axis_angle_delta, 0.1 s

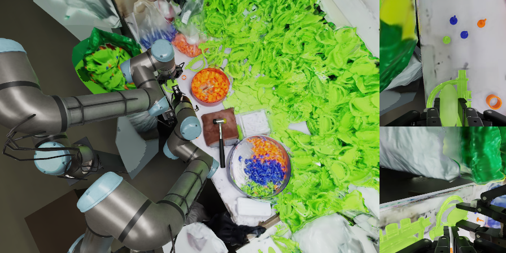R 540 299 40, 18 72 -67, 7 67 74, 6. L 531 353 31, -1 0 -100, 99 -12 -1, 29. Camera 408 -39 1121, 9 15 -99, 86 -51 0

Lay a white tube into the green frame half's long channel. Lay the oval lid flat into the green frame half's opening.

right position: -0.1 0.1 -0.2; rotation: 0.25 0.70 0.67 0.1; gripper: 0.0
left position: 0.0 0.0 0.0; gripper: 0.0
